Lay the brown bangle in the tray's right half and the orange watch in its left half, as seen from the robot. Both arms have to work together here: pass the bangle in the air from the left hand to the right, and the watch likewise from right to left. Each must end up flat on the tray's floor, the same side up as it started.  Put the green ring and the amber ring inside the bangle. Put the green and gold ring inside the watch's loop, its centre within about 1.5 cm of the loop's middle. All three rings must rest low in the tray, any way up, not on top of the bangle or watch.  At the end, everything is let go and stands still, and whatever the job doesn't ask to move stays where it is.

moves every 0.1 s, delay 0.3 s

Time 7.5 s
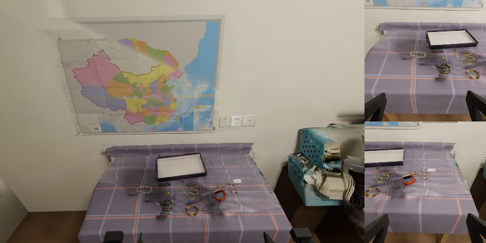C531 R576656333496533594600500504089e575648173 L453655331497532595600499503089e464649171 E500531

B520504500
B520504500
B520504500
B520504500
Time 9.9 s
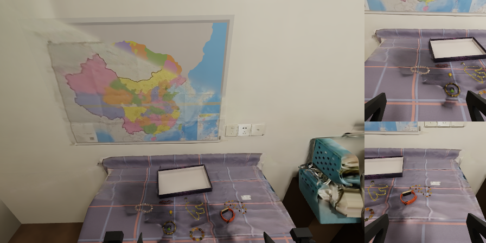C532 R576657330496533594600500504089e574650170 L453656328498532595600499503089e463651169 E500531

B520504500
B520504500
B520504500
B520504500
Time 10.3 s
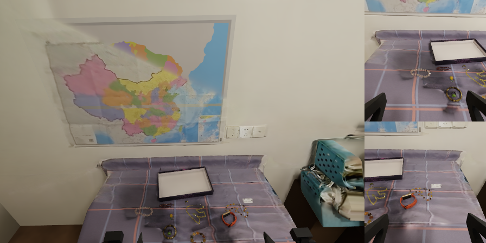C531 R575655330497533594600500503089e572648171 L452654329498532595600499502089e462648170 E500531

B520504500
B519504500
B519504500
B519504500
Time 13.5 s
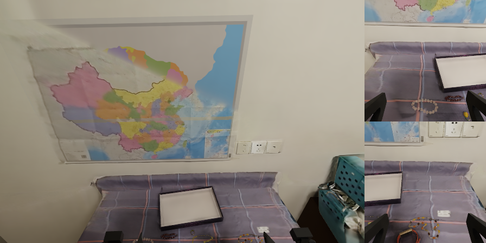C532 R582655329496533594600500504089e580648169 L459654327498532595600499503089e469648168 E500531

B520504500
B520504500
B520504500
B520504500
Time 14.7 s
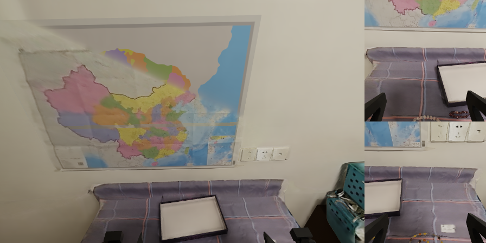C530 R573654330499533594600500501089e566646171 L450653332500532595600499500089e456647173 E500531

B520504500
B520504500
B520504500
B515503500
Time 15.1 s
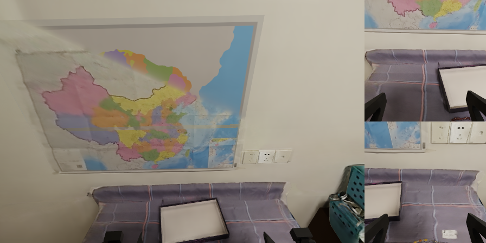C531 R577655331496533594600500504089e575648172 L454654330498532595600499503089e464649170 E500531

B510502500
B505502500
hold
hold
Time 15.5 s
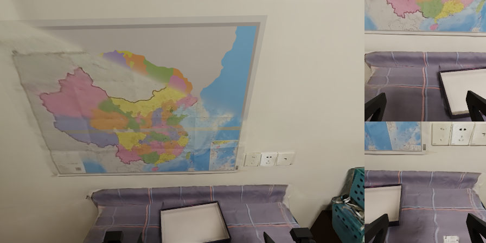C532 R574660332497533594600500504089e571653172 L451659330498532595600499503089e461653170 E500531

E501667
E501667
E500627
E500551
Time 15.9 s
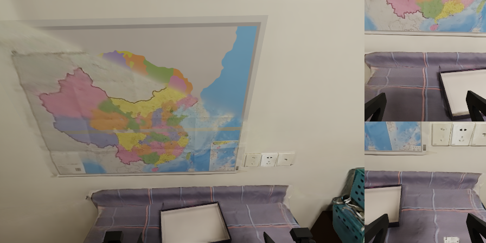C532 R574660331497533594600500504089e571653171 L451659330498532595600499503089e461653170 E500539

E500507
hold
hold
R495502498498494499460 L505505497498505501460
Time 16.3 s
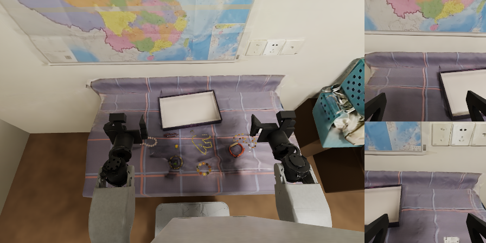C565 R575649327496533594600500504089e575642167 L453648324497532595600499503089e464642165 E500565

R490506496497489497460 L509512494496510503460
R483511494495481495460 L515523488493516505460
R480514493494478494467 L518532484491520506465
R486512494495484496483 L511523488493514504481
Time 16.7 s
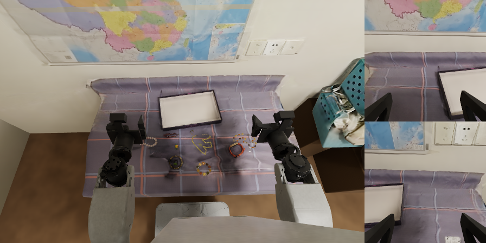C565 R574649326490535593599499511055e580641167 L455648324502533594600500497055e460641164 E500565

R488511494496484495495 L510522489493514505493
R488508495497487497500 L509515492496510504500
R484511494495483496500 L514521489494516505500
R491507498497488496500 L508517492495511504500
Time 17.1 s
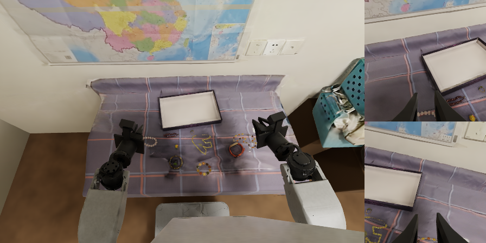C565 R567654323470542586594495535021e595639169 L461658319520543588597504476019e445639162 E500565

R486508497496483495500 L513524488493516505500
R490506497497487496500 L508515493496511504500
R483511494495481495500 L514522489494516505500
R482513495494478494500 L517530486492521507500
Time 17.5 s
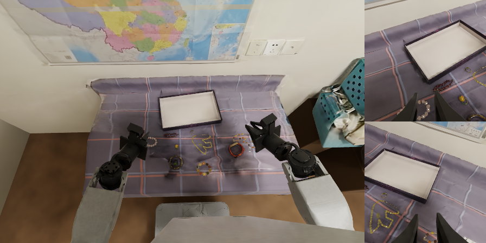C565 R560659320454549574582493556021e609637175 L468667314536551578589506455019e433637165 E500565

R485510496495482495500 L511522490494516506500
R491509499497482494500 L507522492494515506500
R483513495495476494500 L515527488492520507500
R474518491493470493500 L522536483489526508500
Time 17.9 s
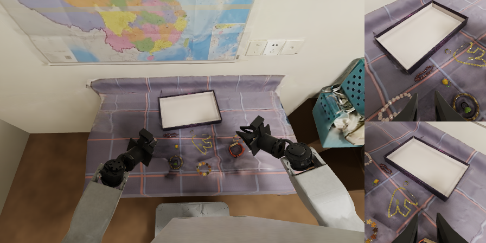C565 R553664317440556557566494575021e620635183 L474677309549560564577505436019e422635170 E500565

R485511501496476492500 L512532491491523508500
R494504505498484494500 L502516501496512505500
R490506502497483495500 L502514503497512505500
R489508498497484496500 L508520498498509503500
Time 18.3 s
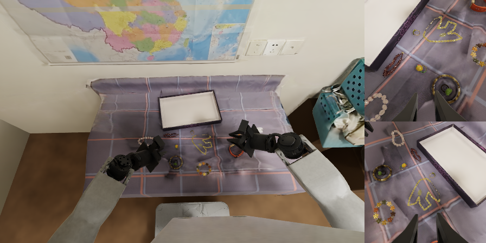C565 R544671312430566528535497594021e631632199 L483690302560571536552499415019e411633182 E500565

R486509497497484496500 L511526500499504501500
R496501504500493498500 L505519504
R501497507 L505514502
R502498503 L506510502
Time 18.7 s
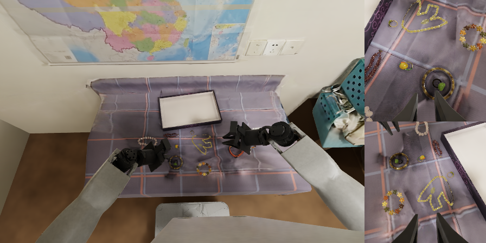C565 R539675310429570510515501599021e634631210 L485697302560574530545499411019e408634189 E500565

R501500500 L504509504
L504509504
L504510503
L504506502
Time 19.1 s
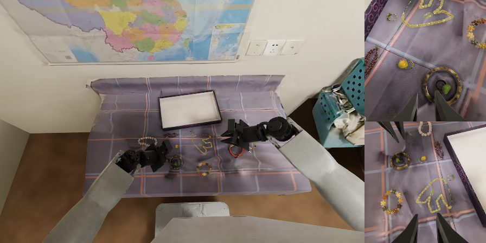C565 R539674312429570511515500599021e634631213 L486702303560574530545499411019e411636190 E500565

L502502502
hold
L501498501
L500499500
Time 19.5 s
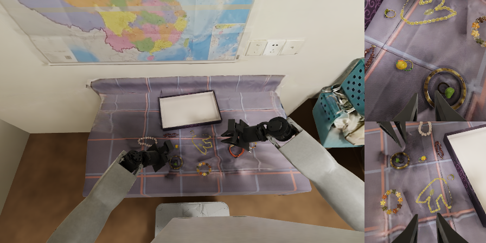C565 R540674312429570511514500599021e635631213 L487704303560574530545499411019e412637190 E500565

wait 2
L504510502
L508521504
L509525504
L508521505
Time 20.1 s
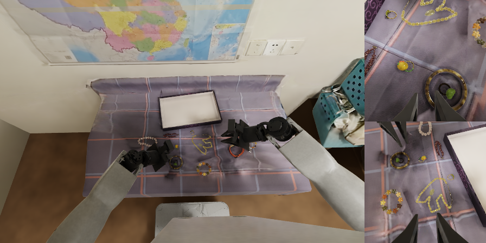C565 R540674312429570511514500599021e635631213 L488707304560574530545500411019e414638191 E500565

L504511505
L501505504
L500501502
L501501501
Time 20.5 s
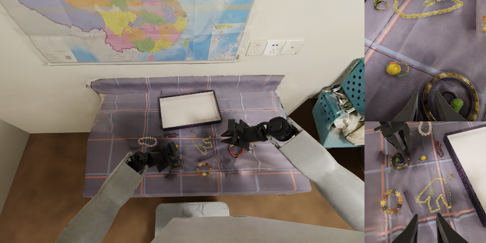C565 R540674312429570511514499599021e635631213 L490714305560574530545499411019e417639193 E500565

L501501500500500501495
L500500500500501501495
L500499500500501500491
L500499500499500500493
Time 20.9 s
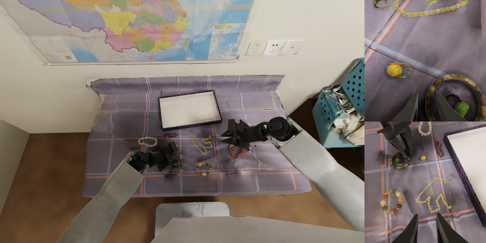C565 R540674312429570511514499599021e635631213 L491715305560574530545500411016e418640194 E500565

L499500500499500500495
L499500500500500500495
L499499500500500500495
L499499500499500500495
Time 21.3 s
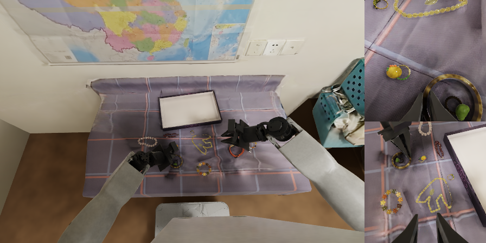C565 R540674312429570511514499599021e635631213 L491715306560574530545500411007e418640194 E500565

R491500496500498499505 L499490500500500500505
R481502493500496499505 L499480500
R467504488500493498500 L506466501500502500500
R460502489500493498500 L511458504500504499500
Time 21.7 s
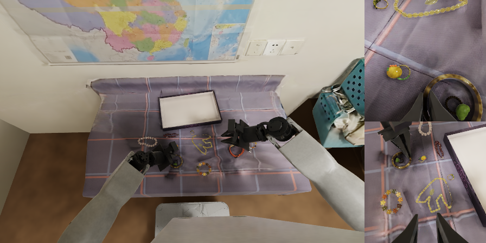C565 R539674311430570510514500599022e634631214 L491715306560574530545500411007e417640194 E500565

R455501488500492498500 L521462511501512499500
R471497494500495500500 L519475512502512500500
R472497495500495500500 L521479517502514500500
R485498499 L517484512501512500500
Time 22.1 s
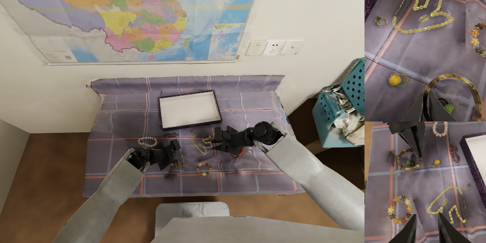C565 R524679303432573501502500600025e629634217 L496701306563574523536498407007e415639199 E500565

R483499498501497499500 L522483514501515500500
R480500495500497499500 L526480518502516500500
R485500496 L519484516502512500500
R490500500 L516484517503508500500
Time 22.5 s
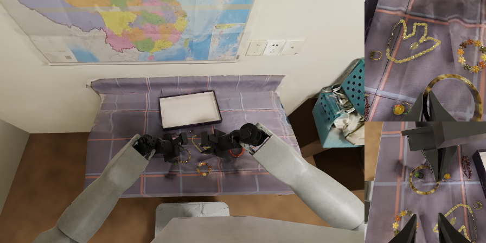C565 R517679301433574499498500600025e625637220 L504696309566574510517498402007e415639211 E500565

R495504503 L516488509501509500500
R496508503 L512493505500507500500
R494508503 L507493506
R494503501 L502497502
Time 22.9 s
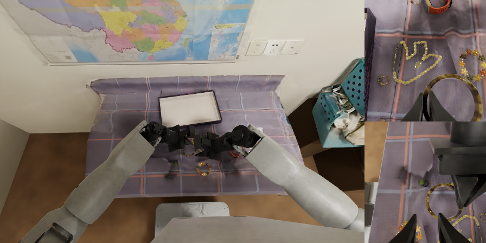C565 R514681300433574497497501600025e622638221 L510692314566575502504499400007e416639220 E500565

R497499502
R499497503
R499497503
R500497503
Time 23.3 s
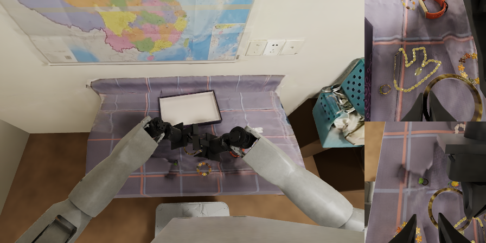C565 R512683299433574497496501600025e621639221 L511691315567574501503499400007e417639223 E500565

R500497502 L501498500
R499498501
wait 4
R495509501
R490518501
R487521500
R487518498
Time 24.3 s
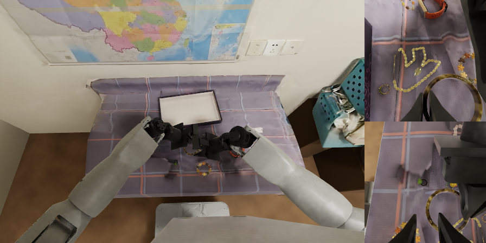C565 R511685301433574498497500600025e619639221 L511691315567574501503499400007e417639223 E500565

R493509500500500500475
R498503501500500500475
R500499500500500500488
R500498500500500500493
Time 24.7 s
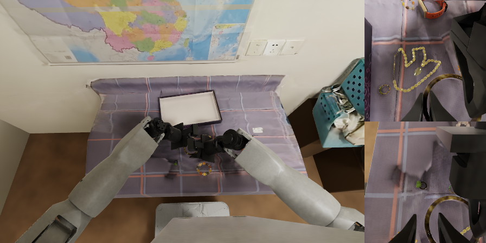C565 R507691300433574497497501600010e616641221 L511692315567574501503499400007e417639223 E500565

R500498500500500500493
R500499500500499500493
hold
hold
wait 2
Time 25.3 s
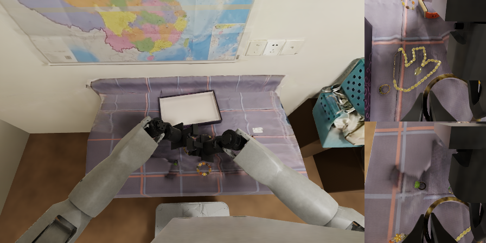C565 R507691301433574498497500600008e616641221 L511691315567574501503500400007e417639223 E500565

hold
L500499500500500500514
L500499500500500500513
L499499500500500500510
hold
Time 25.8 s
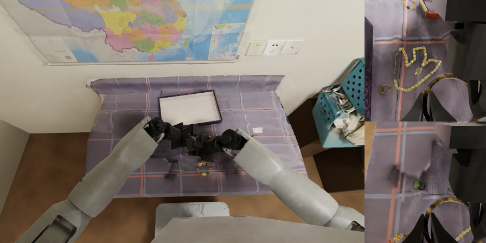C565 R507691301433574497496500600008e616641222 L511691315567574501503499400010e417639223 E500565

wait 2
L494488500
L488478500
R512499501 L469479499
R523499502 L451488501
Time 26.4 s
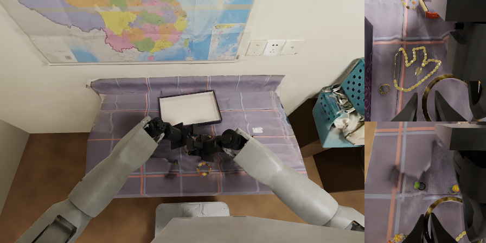C565 R507691301433574497496500600008e617641222 L511689314567574500502499400019e414638223 E500565

R534502517500505500493 L452505492500492502521
R539505533500510500493 L465517483500486502521
R524504523500507500493 L485515479499489500512
R513505532500509500493 L499513474498488499500
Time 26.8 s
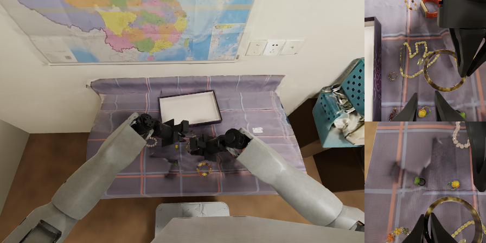C565 R516691305433574500499500600008e619640222 L494685316566575508510502401033e408635216 E500565

R502503521500506500493 L498507487500487500500
R503503538500510501493 L499504488501484500500
R504499529501507501493 L500506487500487500500
R509501545501511500493 L502508482501484500500
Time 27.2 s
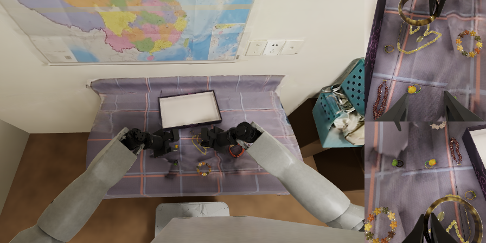C565 R521694314433574505509501600008e619639223 L492690310564575518525502403039e407635205 E500565

R504500527500507500493 L501507484500486500500
R505503539500510500493 L501509478500480500500
R507503552500513501493 L501513474501474500500
R511505567500517500493 L500515472502469500500e553503428
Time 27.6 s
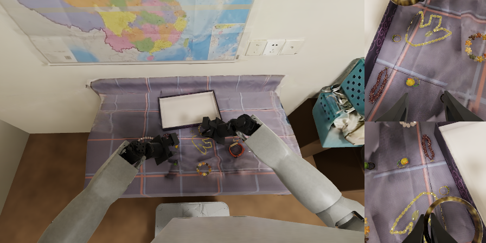C565 R523695328435575514521500598008e612642229 L491693305557575533546504412039e413636190 E500565

R508503565501517501493 L504518469501468500500e565502427
R505504559501516501493 L504518471500466500500e574500431
R498512540500510501493 L504522478500475499500e560499452
R494518525499504501493 L503527484500484499500e543499470
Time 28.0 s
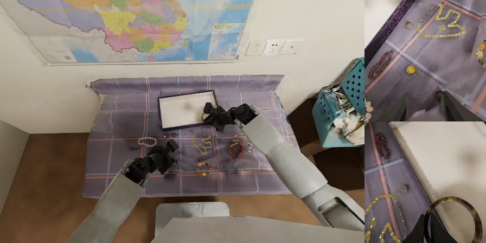C565 R528698352440575528541499591008e603643237 L491697299542574552572507431039e427638173 E500565

R493515513 L504523492499494500500
R495513506 L502517499
R495509503 L499509507
R494509503 L501507508
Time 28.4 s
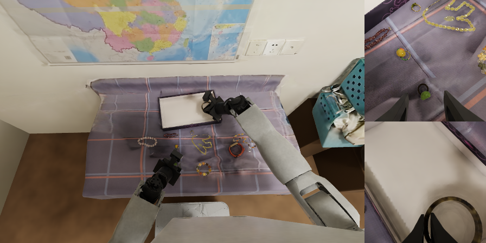C565 R527704361441575531547501588007e596644243 L493706293534574558583506445039e440638163 E500565

R496505503 L500510506
R498501502 L501511504
L500506503
R500498502 L501501503
